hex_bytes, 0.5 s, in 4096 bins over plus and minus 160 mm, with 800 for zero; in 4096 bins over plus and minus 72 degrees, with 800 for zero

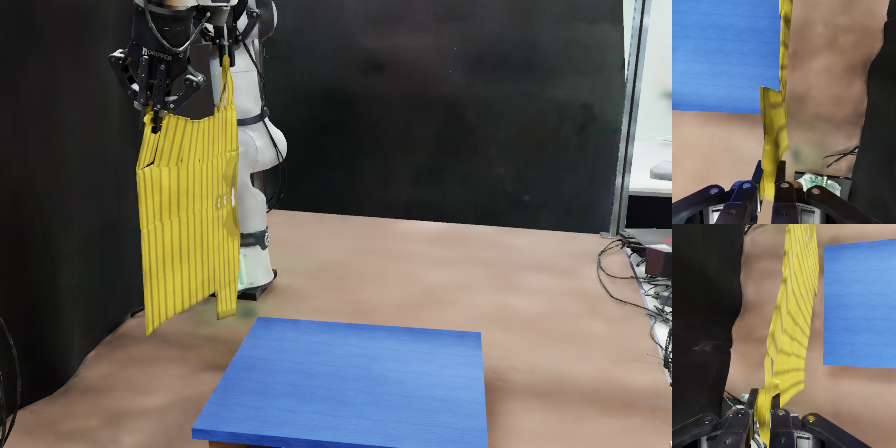R -255 184 1008, -23 94 23, 95 27 -14, 13. L -194 133 1337, 1 100 4, -99 0 12, 12. Camera 765, 0 31 95, 100 0 0

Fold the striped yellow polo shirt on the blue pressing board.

8018068047FC803804FF28007FA7FD8087F7808FF7
